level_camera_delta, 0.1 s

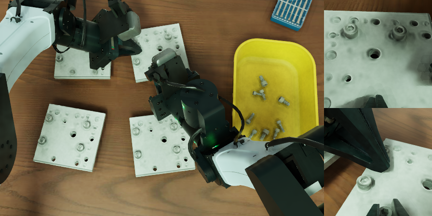R 0 656 286, -52 39 76, 83 2 55, 9. L -44 664 336, 79 61 6, 13 -6 -99, 0. Camera 712, 2 95 30, 100 -2 0

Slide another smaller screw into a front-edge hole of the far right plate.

R499511499499500500494 L496516496496499504500
